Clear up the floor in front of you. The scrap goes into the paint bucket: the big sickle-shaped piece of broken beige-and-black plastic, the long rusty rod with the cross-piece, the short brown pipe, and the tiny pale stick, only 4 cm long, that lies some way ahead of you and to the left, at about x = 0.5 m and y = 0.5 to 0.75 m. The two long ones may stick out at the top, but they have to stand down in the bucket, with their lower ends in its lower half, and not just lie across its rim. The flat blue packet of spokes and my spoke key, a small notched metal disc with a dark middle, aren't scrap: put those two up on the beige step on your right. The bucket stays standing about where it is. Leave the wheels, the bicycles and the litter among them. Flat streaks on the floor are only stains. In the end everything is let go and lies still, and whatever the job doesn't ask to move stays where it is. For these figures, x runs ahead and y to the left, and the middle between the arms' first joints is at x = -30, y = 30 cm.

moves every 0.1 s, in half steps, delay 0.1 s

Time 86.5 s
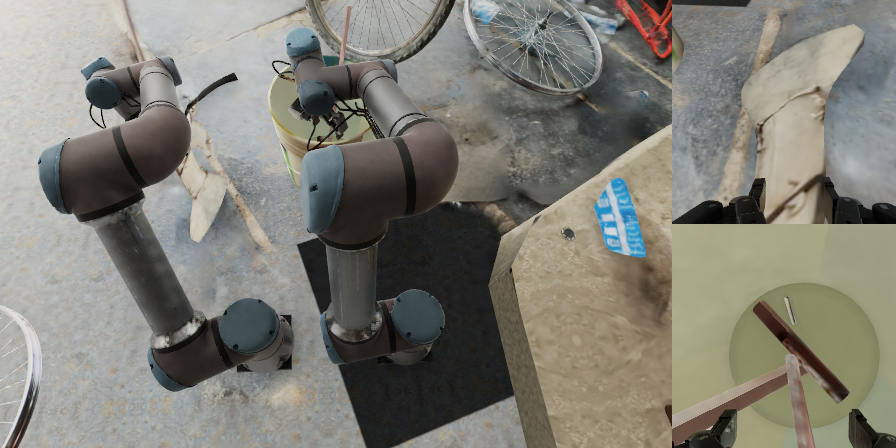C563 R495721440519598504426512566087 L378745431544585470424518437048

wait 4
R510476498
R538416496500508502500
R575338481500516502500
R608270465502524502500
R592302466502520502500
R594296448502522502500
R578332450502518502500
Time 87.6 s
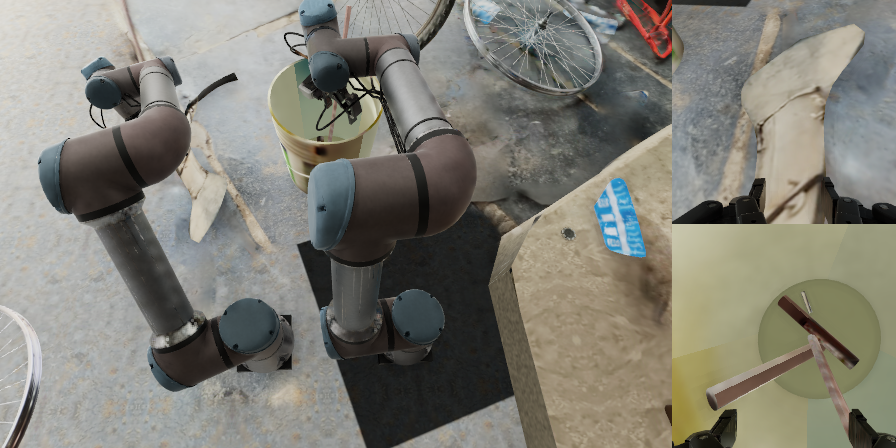C563 R507696436518598502432511572087 L378745431544585470424518437048

R556378461500514500500
R537420472500510500500
R521456485
R510478492
R506488498
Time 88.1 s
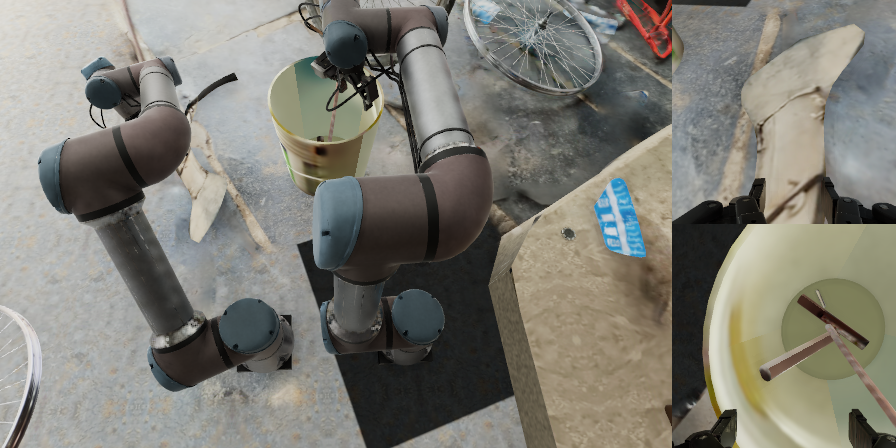C563 R513682431518598501436511576087 L378745431544585470424518437048

R502494500
R502496500
hold
hold
R512500507500502500500
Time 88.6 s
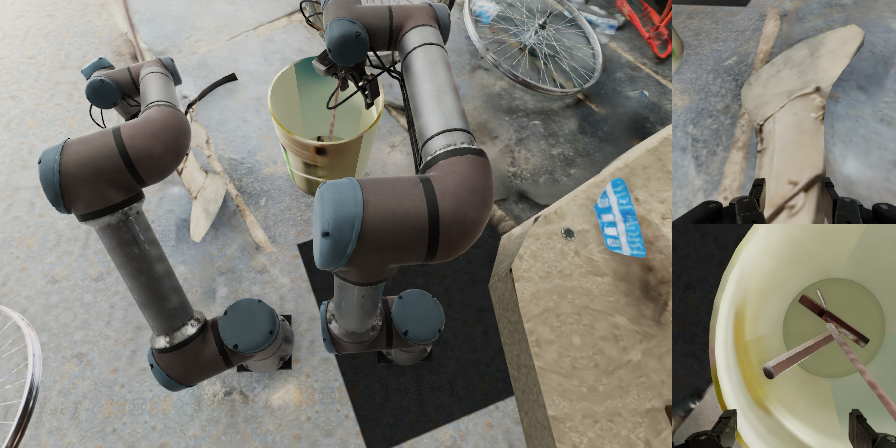C563 R514681431518598501437511577087 L378745431544585470424518437048

R547498520500510502500
R600494541500520502500
R670490558500534504500
R743488569500550504500
R708490556500542504500
R762488548500552504500
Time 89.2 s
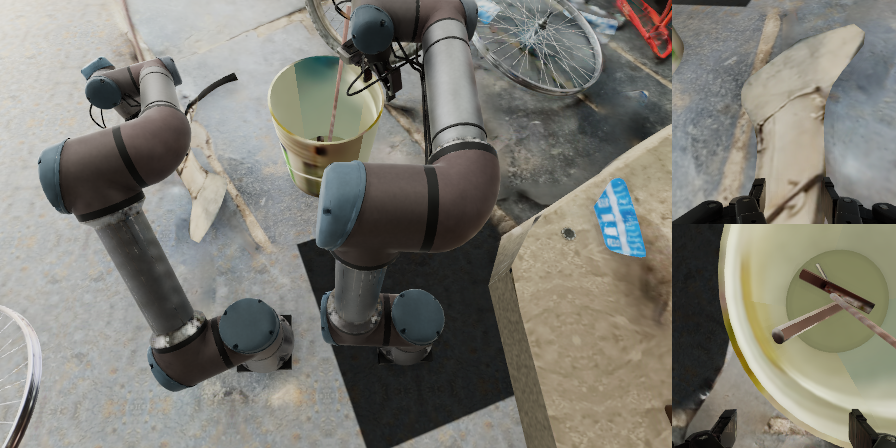C563 R536679438517599499449510586087 L378745431544585470424518437048

R697494531500538502500
R759490520500550504500
R702494509500538502500
R771490492500552504500
R711494490500540504500
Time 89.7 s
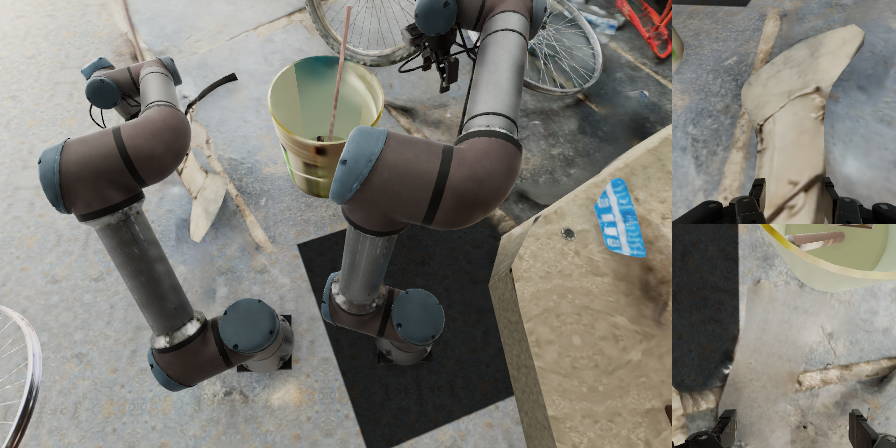C563 R574677442515599495473509596087 L378745431544585470424518437048

R778492465500552504500
R714496466500540504500
R773494434500552504500
R711496444500540504500
R760494410502550504500
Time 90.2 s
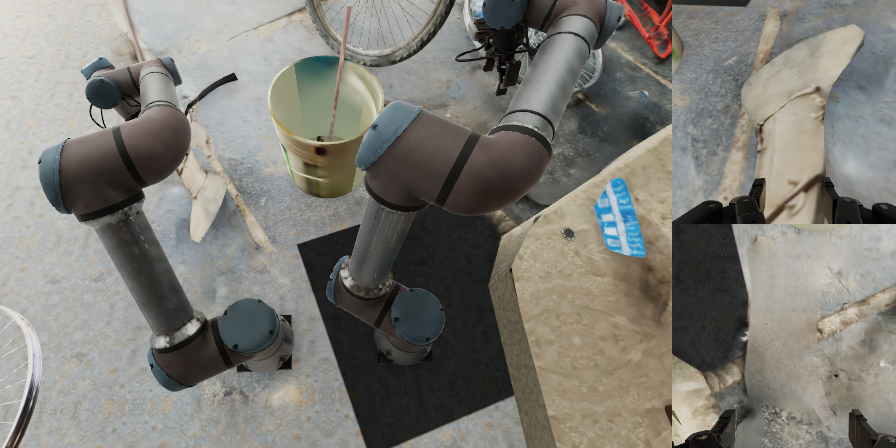C563 R611675436511599492497508600087 L378745431544585470424518437048

R698498427502538502500
R735496393502546502500
R750496367502550504500
R701498387502540504500
R698498373502540504500
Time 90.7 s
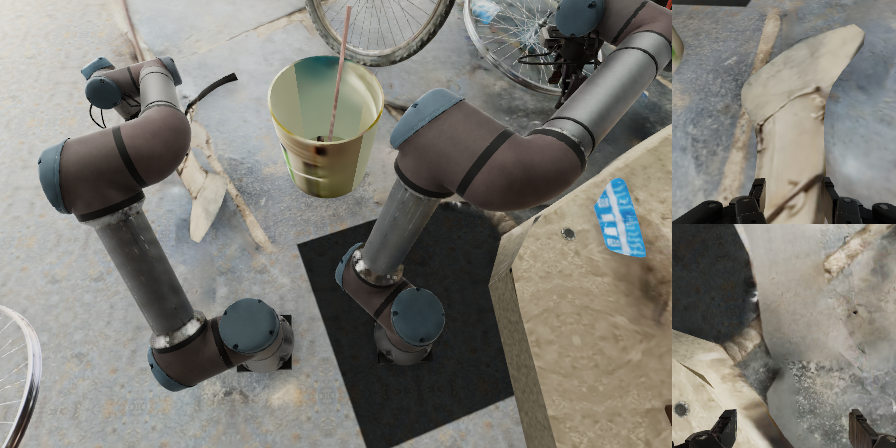C563 R645674420508599491520507598087 L378745431544585470424518437048

R672500380502536502500
R639502398502528502500
R595502426500520502500
R558504455500512502500
R529504477500506502500
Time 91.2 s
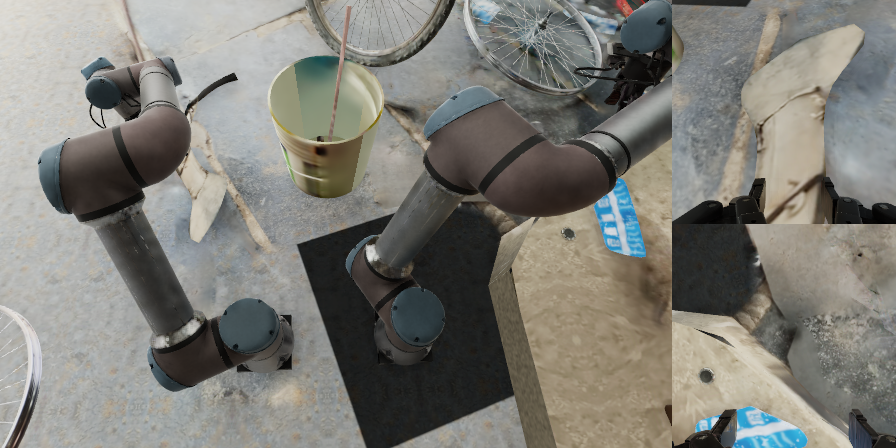C563 R664673407506599491533507594087 L378745431544585470424518437048

R514506491
R506506496
R502506500
R502506500
R500504502
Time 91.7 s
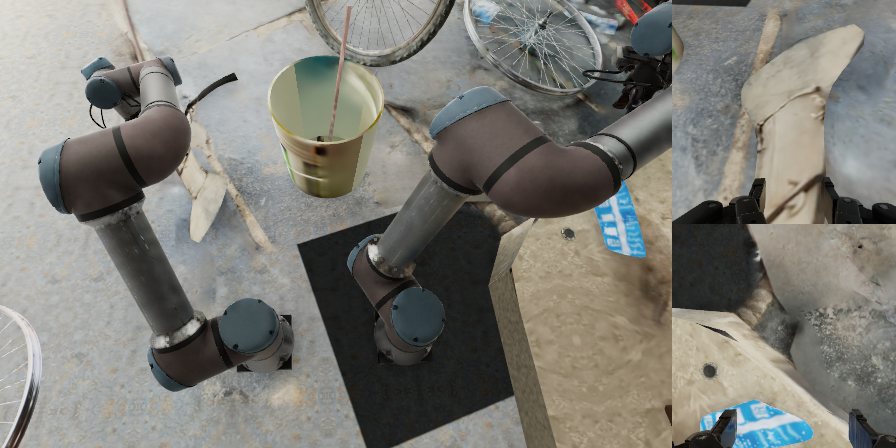C563 R665673405505599491534507594087 L378745431544585470424518437048

hold
hold
hold
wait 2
L500502500500498500539
L500504500500498500539
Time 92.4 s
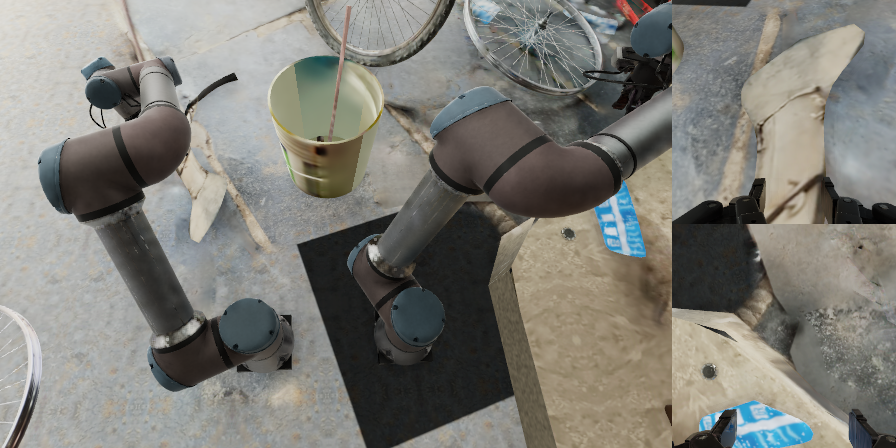C563 R665674406505599491534507594087 L378745431544585470424518437048

L500508500500498500539
L498510500500498500539
L498510500500498500530
L498510500500496500516
L504518496
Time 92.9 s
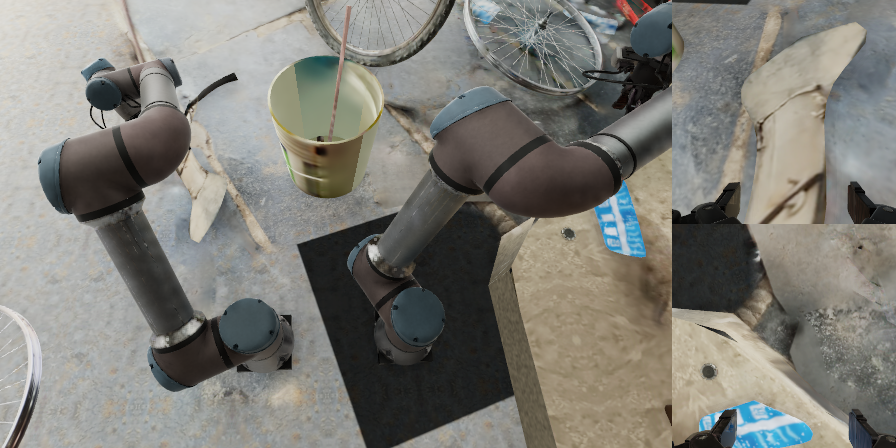C563 R665674406505599491534507594087 L378746431544585471425518436087

L510526492
L516534491
L521538489
L518530491
L518530491
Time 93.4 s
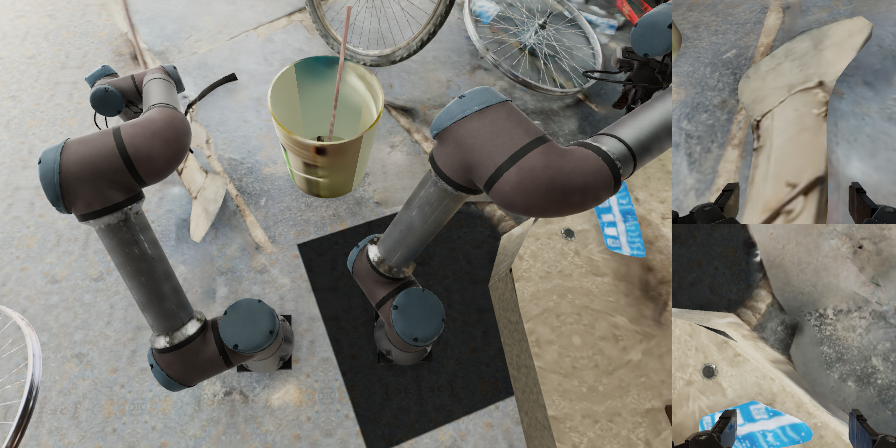C563 R665674406505599491534507594087 L380751430545585471426518435087

L518530491
L521534489
L521534489
L518528491
L518526491
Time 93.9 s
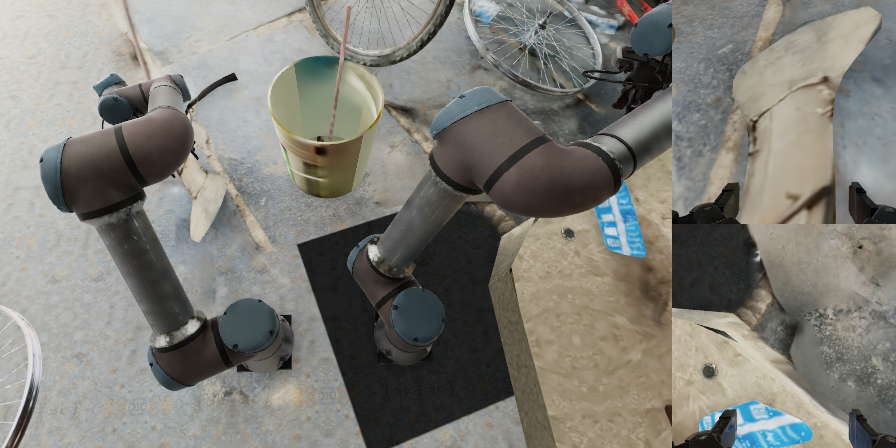C563 R665674406505599491534507594087 L383756428545585471426518435087

L516526491
L512518493
L508512496
L504504498
L502498500500502500495
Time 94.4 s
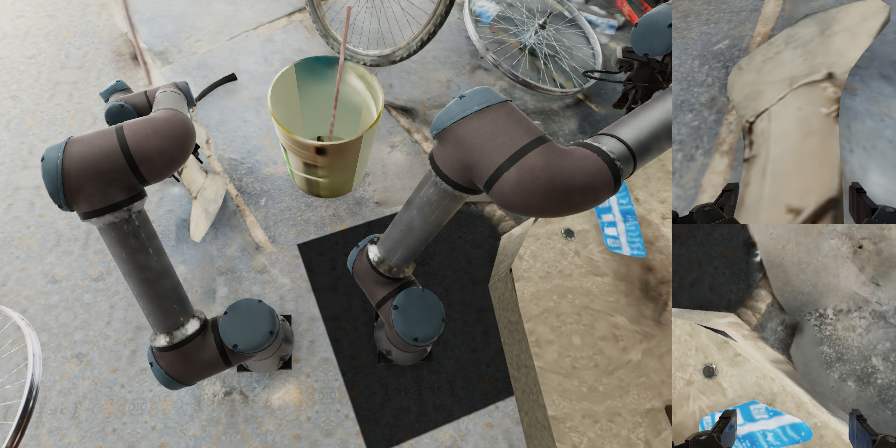C563 R665674406505599491534507594087 L385759427545585471426518435087

L500496502500502500495
L500494502500502500487
L498492504502500500487
L496492504500500500460
L496490502500500500460
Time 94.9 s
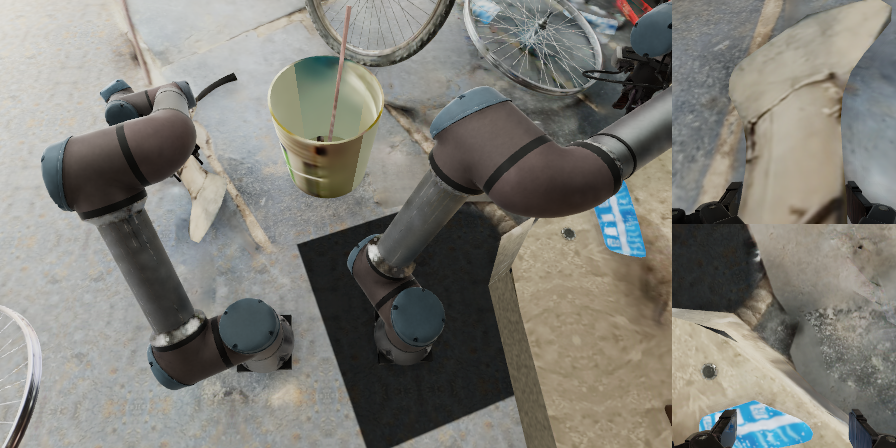C563 R665674406505599491534507594087 L385759427545585471426518436080

L494486504500500500460
L492484506500500500460
L494474504502500500460
L494466504
L496458502
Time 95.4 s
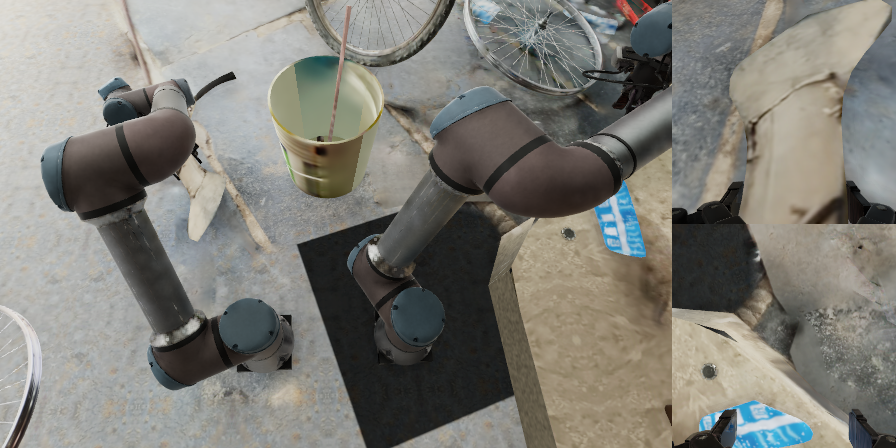C563 R665674406505599491534507594087 L384757427545584471426518435080

L496450504
L498456502
L498468502
L498478502
L498486502
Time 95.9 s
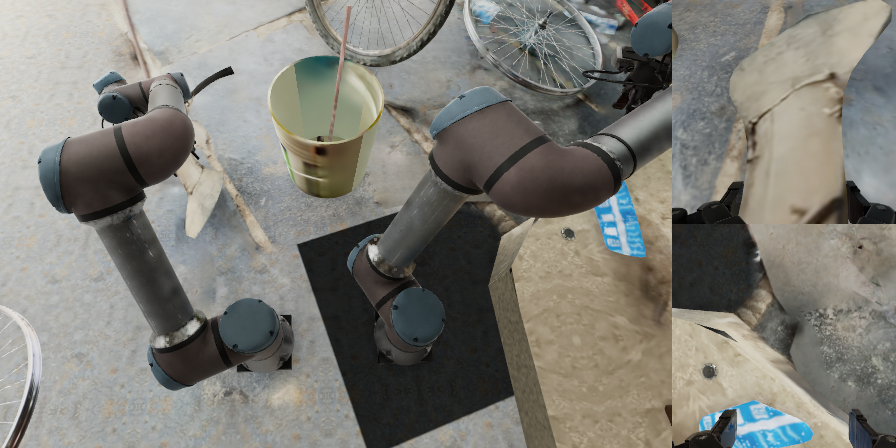C563 R665674406505599491534507594087 L384752427545585472426518436080

L500490502
L500492502
L500494502
L500496502
hold
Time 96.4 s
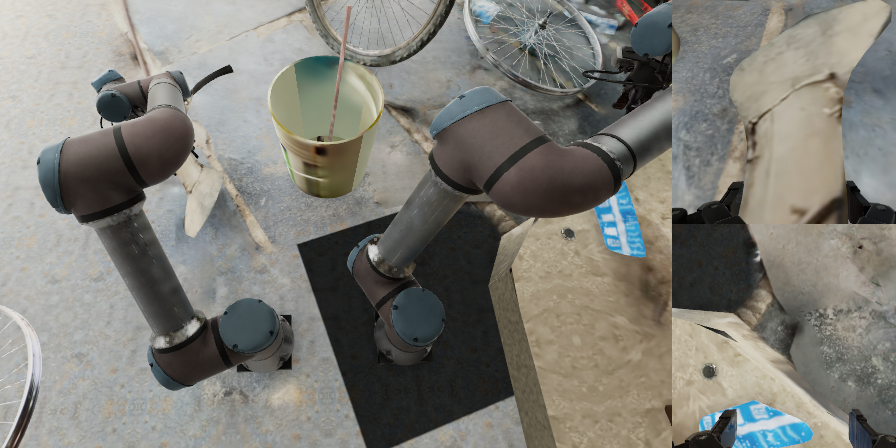C563 R665674406505599491534507594087 L384750428545585472426518436080

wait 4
L515476513504508500490
L560406549520528501490
L630304588542558502490
L624316582540554502490
L694226593560582501490
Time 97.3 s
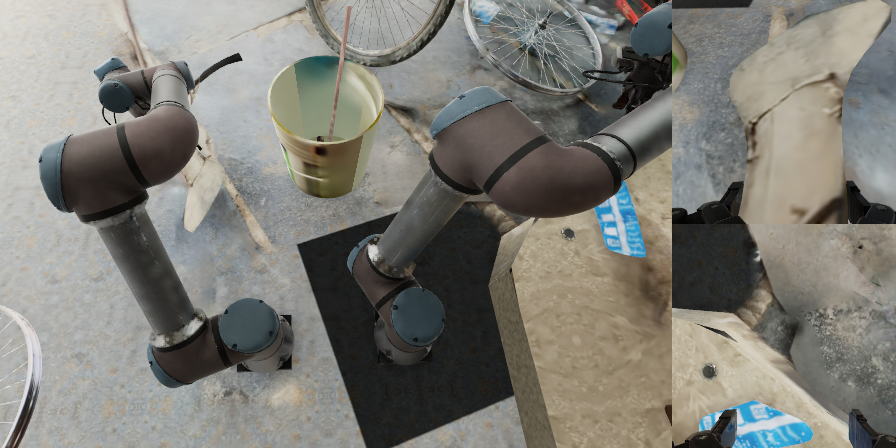C563 R665674406505599491534507594087 L392737435541588475418524448080

L657284565546564500490
L620336546536550500490
L681264534550572500490
L645314521540556500490
L724216500562588499490
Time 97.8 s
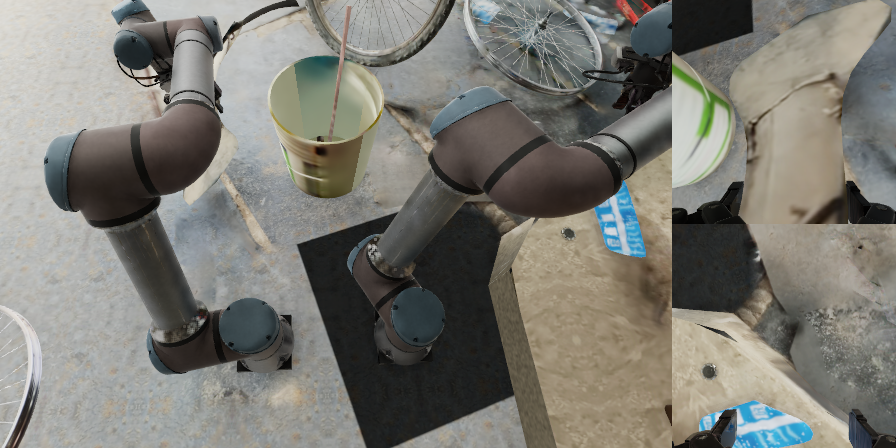C563 R665674406505599491534507594087 L416705444534593484406532485080

L679272492550570498490
L637326488538554500490
L676276454548572498490
L636328458538556498490
L678270422552576498490
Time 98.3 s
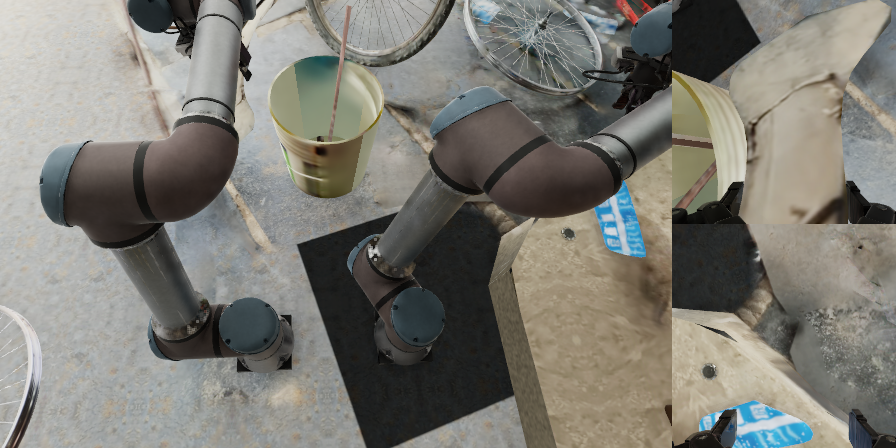C563 R665674406505599491534507594087 L444669441531595497410530530080

L637322432540560498490
L644306411544566498490
L618338415538556498490
L585380434528542497490
L554422454518526499490
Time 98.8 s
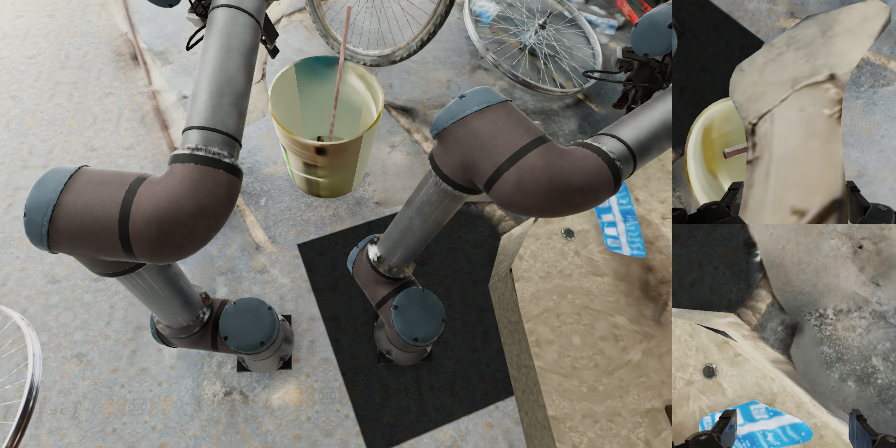C563 R665674406505599491534507594087 L463643429533594507424522562080

L529458475510514498490
L515480487504506500490
L508492494
L504496498
hold
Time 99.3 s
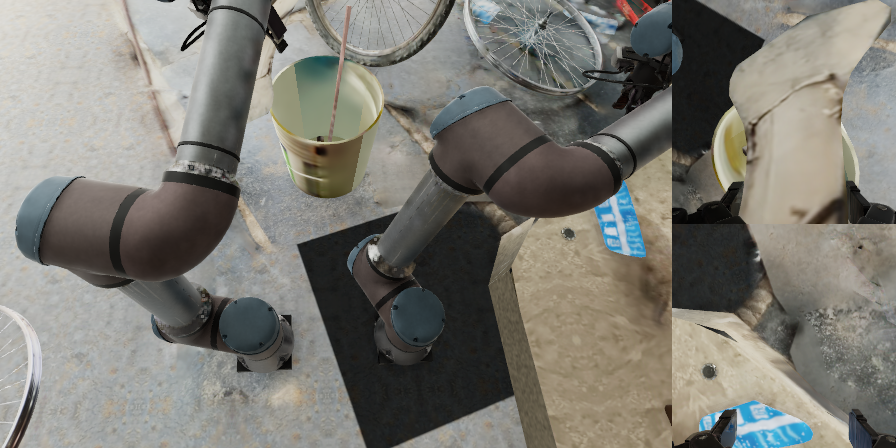C563 R665674406505599491534507594087 L466639427534594509427520566080

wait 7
L547478518506510496490
L656422545517530489490
L766370560527548479490
L746380551525544481490
L691408533519534485490
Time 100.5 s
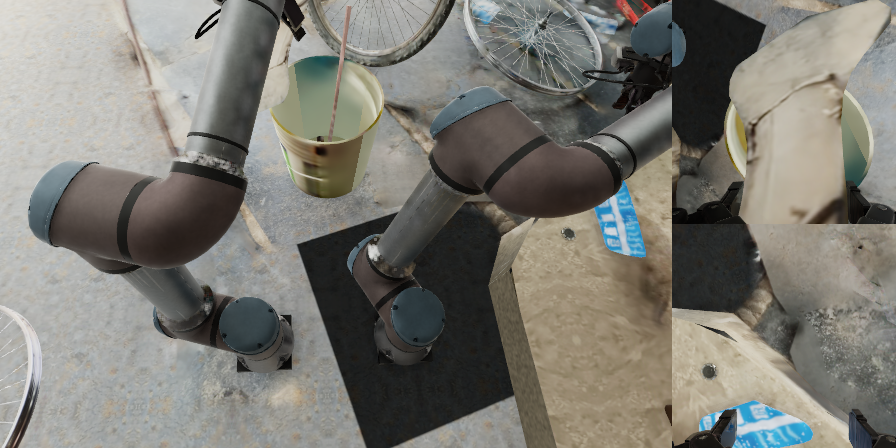C563 R665674406505599491534507594087 L488628433540591511438518577080

L667422516515530487490
L612448507510520490490
L578464504506514494490
L546478500504508496490
L524488499502506498490
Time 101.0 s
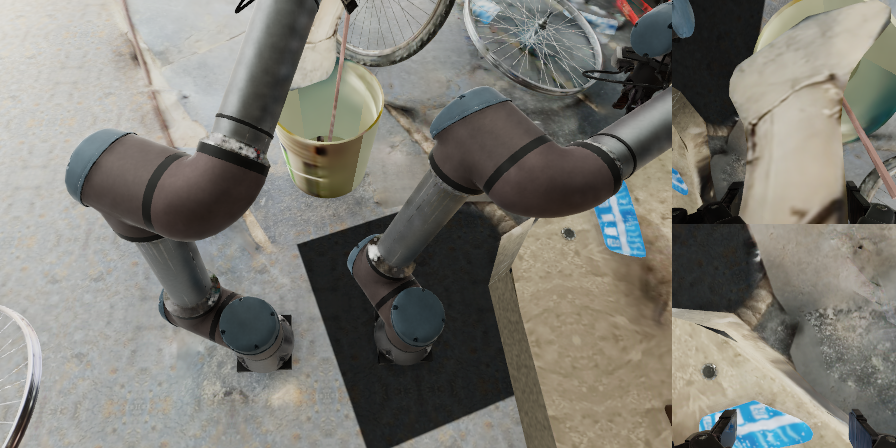C563 R665674406505599491534507594087 L505620435545588511447516583080

L512494499
L506496498
L504498498
hold
hold
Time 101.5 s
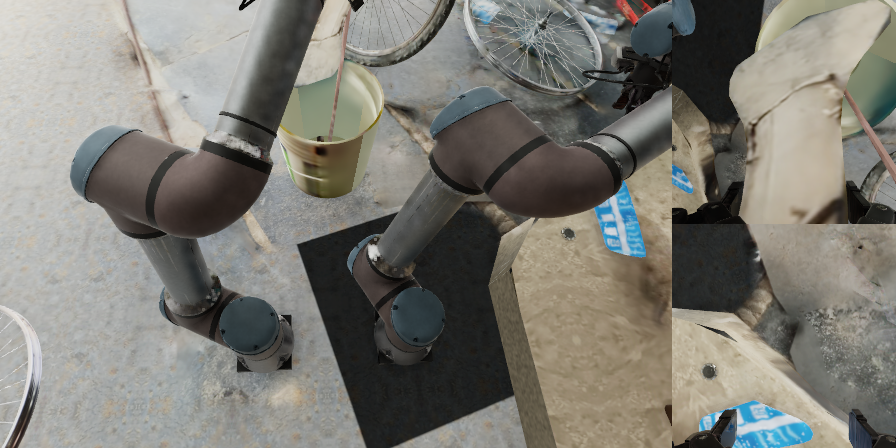C563 R665674406505599491534507594087 L506620435546588511449516584080

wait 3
L500512506
L507540516
L517586531500502500490
L526640545498506498490
L532694552498508498490
L534740548498510498490
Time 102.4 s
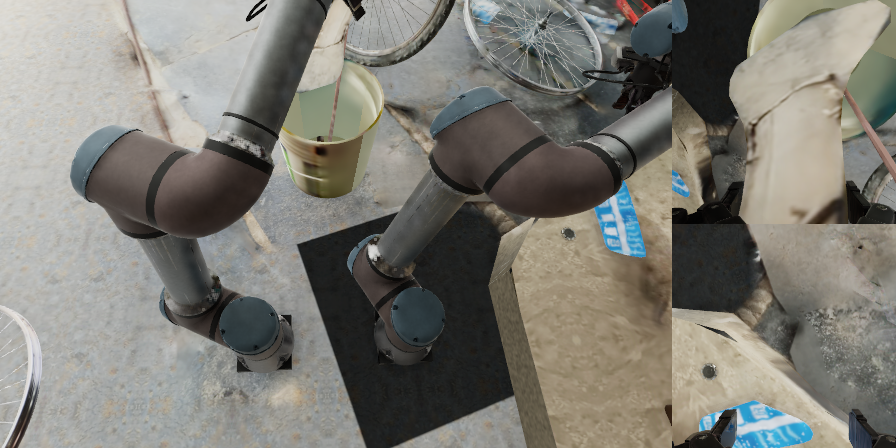C563 R665674406505599491534507594087 L508631439546588510450517585080

L524700535498508498490
L519726521496510498490
L514744503496510498490
L507768484496510498490
L503714482496508498490
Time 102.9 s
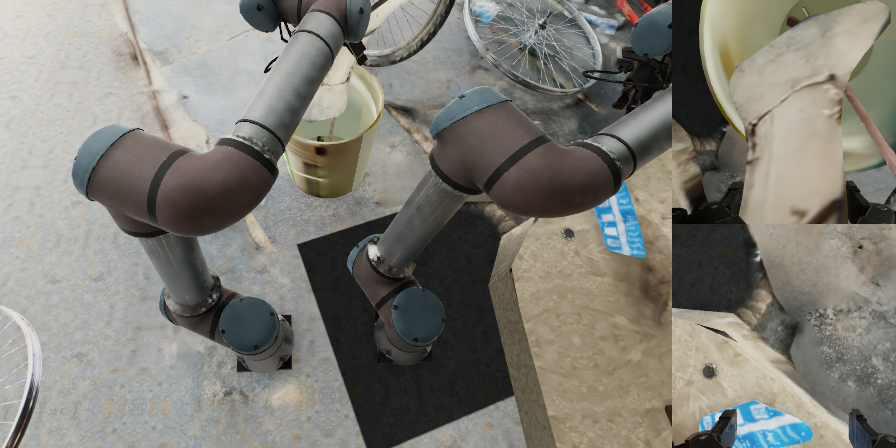C563 R665674406505599491534507594087 L512666443548588506454519587080

L495712468498508498490
L490696457498508498490
L488678451498508498490
L488644455498506498490
L489598467
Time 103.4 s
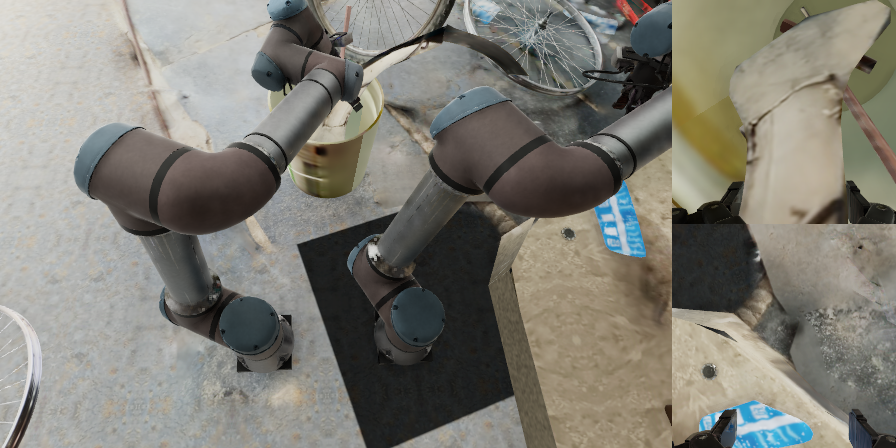C563 R665674406505599491534507594087 L511698437549587503459520589080

L493558480
L494532490
L498516496
L498508498
L498504500
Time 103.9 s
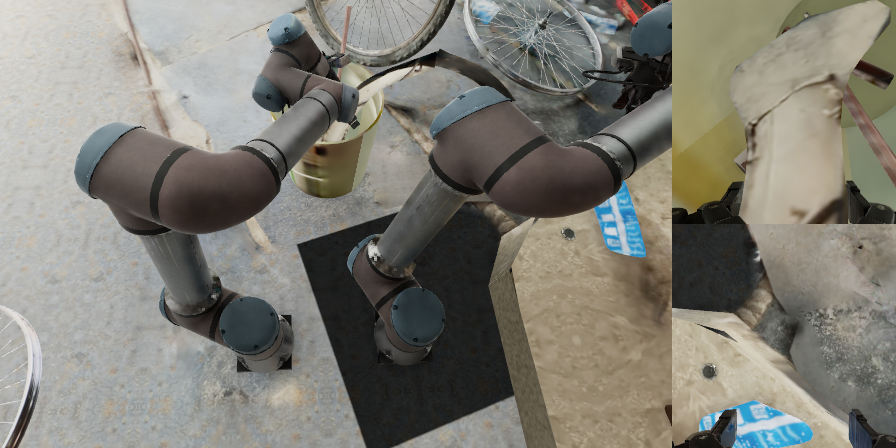C563 R665674406505599491534507594087 L511703435549587502459521589080

hold
hold
hold
hold
L500496500500500500514
L500496500500500500507
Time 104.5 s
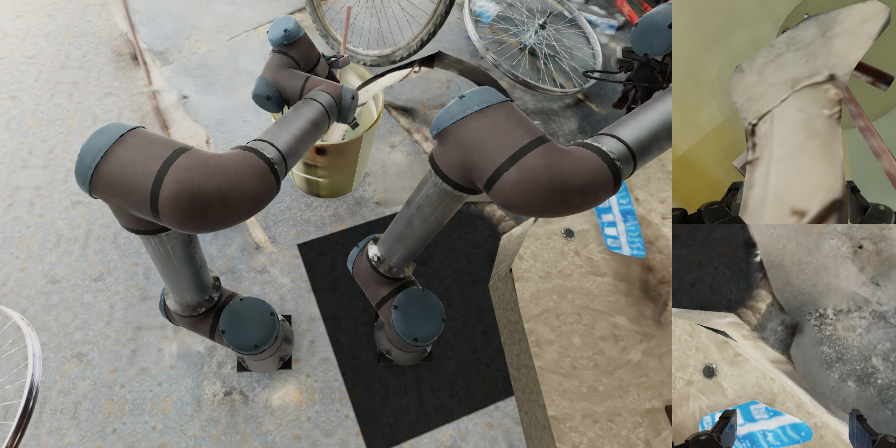C563 R665674406505599491534507594087 L510704435549587502459521589080

L500496500500500500507
L500496500500500500507
L494486500500500500507
L488476499
L482468499
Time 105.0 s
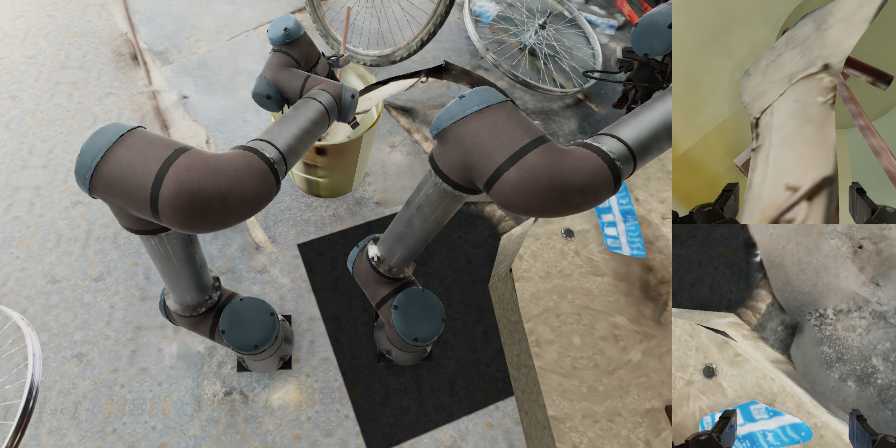C563 R665674406505599491534507594087 L510702435549587502459521589087

L478462499
L476458499
L478462499
L484472499
L490482500
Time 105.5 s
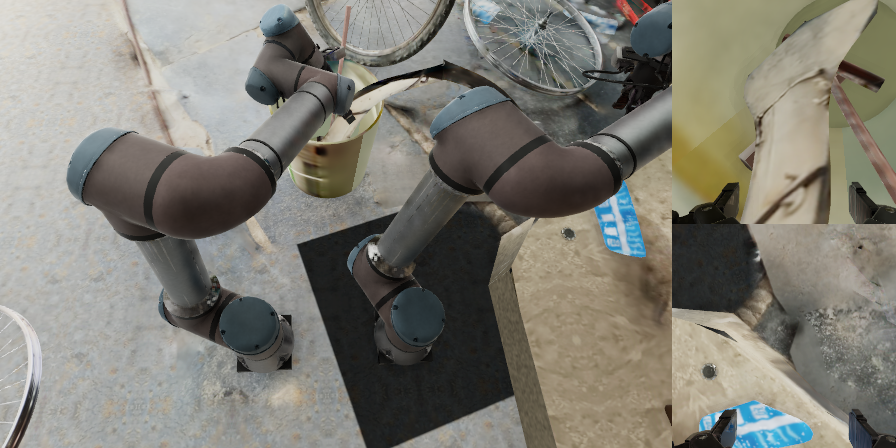C563 R665674406505599491534507594087 L507697435549587502459521589087

L494490500
L498496500
hold
hold
hold
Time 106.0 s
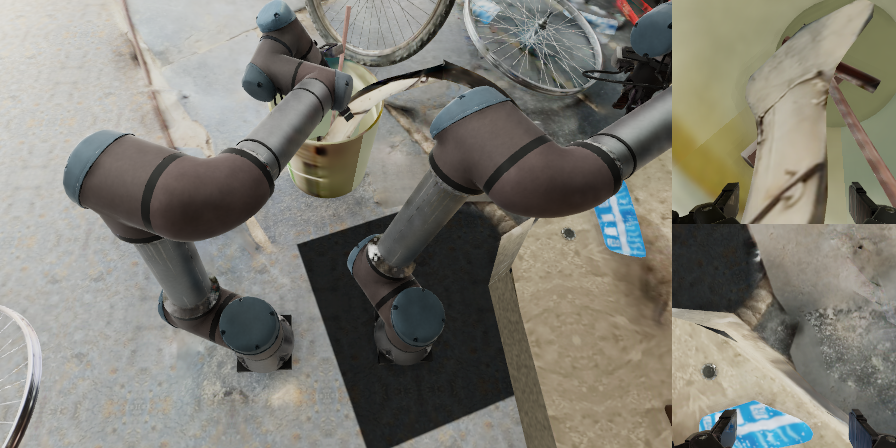C563 R665674406505599491534507594087 L506696435549587502459521589087

hold
L490474502
L464410504
L436348499
L428330495
L440362493
L460406492
L478448495
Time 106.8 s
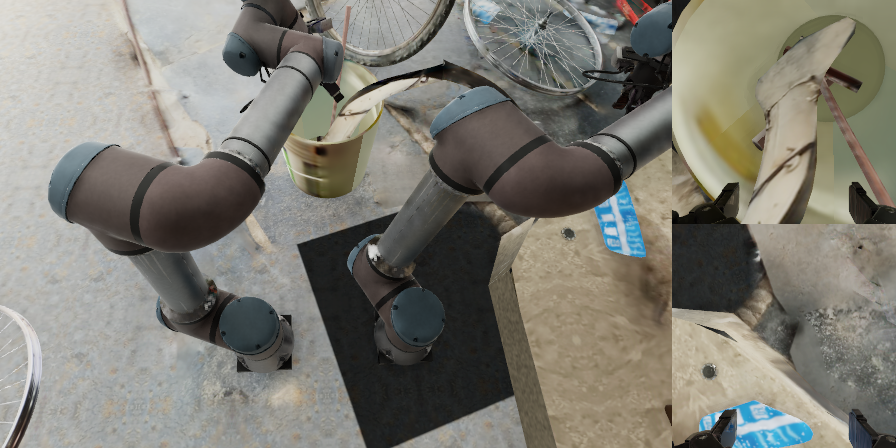C563 R665674406505599491534507594087 L498676435549587502459521589087

L488474497
L494488498
L498494500
L498498500
hold
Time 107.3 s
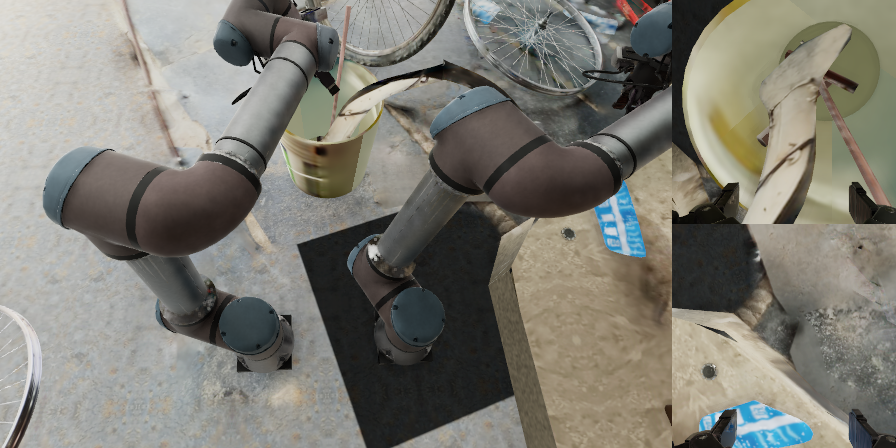C563 R665674406505599491534507594087 L497673435549587502459521589087

hold
hold
hold
hold
hold
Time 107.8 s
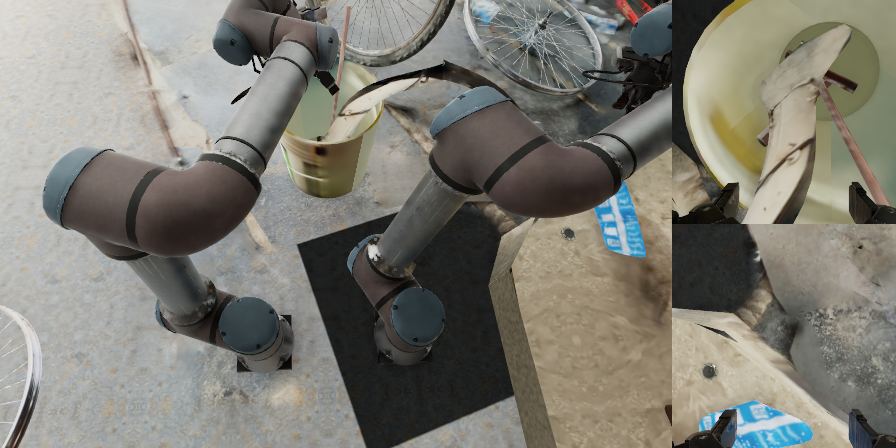C563 R665674406505599491534507594087 L497673435549587502459521589087

hold
hold
hold
hold
hold
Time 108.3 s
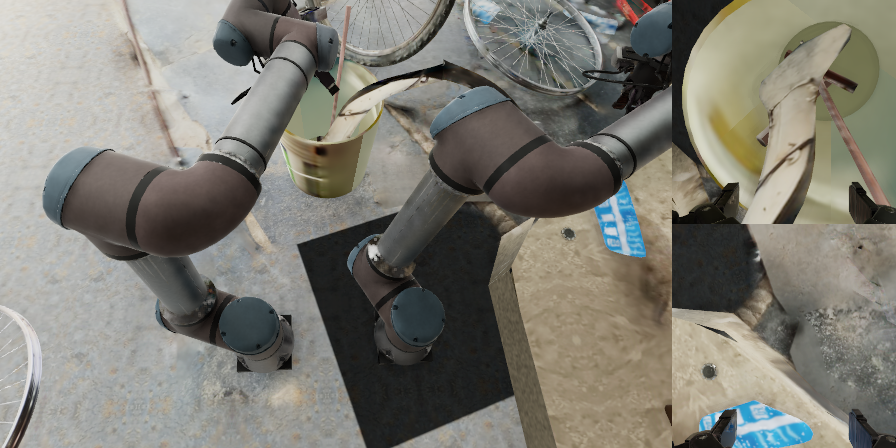C563 R665674406505599491534507594087 L497673435549587502459521589087

hold
hold
hold
hold
hold
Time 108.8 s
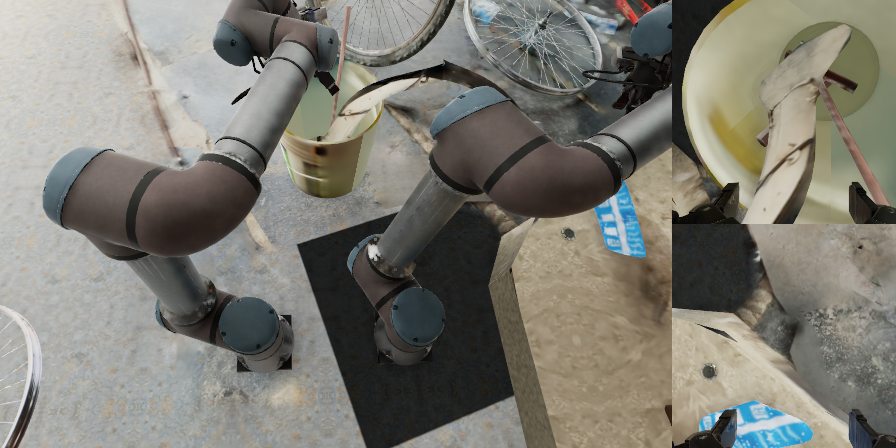C563 R665674406505599491534507594087 L497673435549587502459521589087

done
